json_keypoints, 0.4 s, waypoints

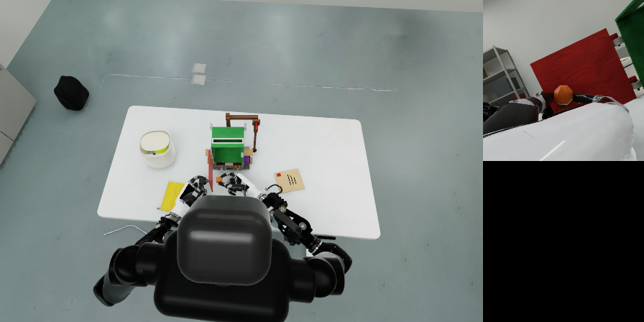R 356 60 105, 8 96 28, 91 5 -42, 20, tips -25 136 200, -32 174 214, -39 127 163, -60 130 156, -82 134 150. L 349 128 103, 38 -62 69, 91 9 -41, 33, tips 28 112 189, 30 181 200, 37 127 148, 58 132 141, 79 136 135. Camera -81 -48 1099, 47 2 -88, 4 -100 -1
{"right": {"points": [346.3, -55.1, 71.9, 337.7, 58.8, 113.6, 373.9, 60.6, 97.0], "thumb": [-25.0, 135.9, 200.1], "index": [-32.5, 174.3, 214.2], "middle": [-38.9, 127.3, 162.9], "ring": [-60.4, 130.3, 156.3], "little": [-81.5, 133.8, 150.2]}, "left": {"points": [303.7, 202.1, 20.2, 372.7, 130.7, 92.5, 324.8, 125.9, 114.2], "thumb": [28.0, 111.9, 189.2], "index": [30.0, 181.0, 199.7], "middle": [36.9, 126.8, 148.0], "ring": [58.3, 132.0, 141.4], "little": [79.5, 136.0, 134.9]}}

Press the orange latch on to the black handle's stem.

{"right": {"points": [346.3, -55.2, 71.9, 346.0, 59.2, 109.8, 365.7, 60.2, 100.7], "thumb": [-25.0, 135.6, 200.3], "index": [-32.4, 174.6, 214.2], "ring": [-60.3, 130.3, 156.2]}, "left": {"points": [304.3, 195.6, 20.9, 365.6, 123.6, 96.9, 332.8, 120.3, 111.7], "thumb": [28.0, 111.6, 189.3], "index": [30.0, 180.8, 199.7]}}
